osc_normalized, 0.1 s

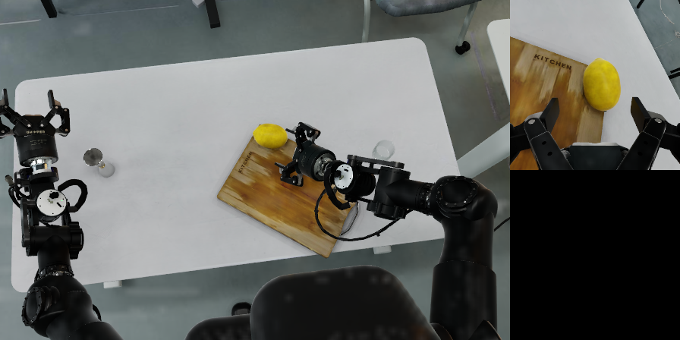R 478 -66 105, 57 46 -68, 81 -40 42, 86. L 602 486 300, 99 14 9, -17 80 58, 87. Camera 98 48 1206, 29 -3 -96, -11 -99 0

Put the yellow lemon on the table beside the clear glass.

[0.066, 0.011, -0.046, -0.043, -0.006, -0.029, -1.00, 0.000, 0.000, 0.000, 0.000, 0.000, 0.000, -1.00]
